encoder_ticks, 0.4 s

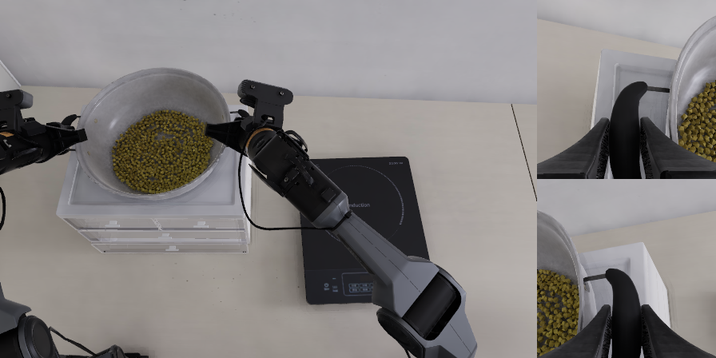R joints 57 113 -119 -22 59 58, 406 60 314, 67 28 -69, 5 -94 -34, 20. L joints 23 84 -79 -30 55 27, 385 389 307, 68 -10 -73, 8 -97 21, 21. Camera 3 2 935, 44 2 -90, 5 -100 0
2693,3336,694,1800,2715,2711,20,2313,3004,1154,1712,2678,2350,21

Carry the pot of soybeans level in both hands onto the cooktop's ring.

2696,3327,691,1793,2710,2706,0,2314,2995,1134,1715,2684,2345,0
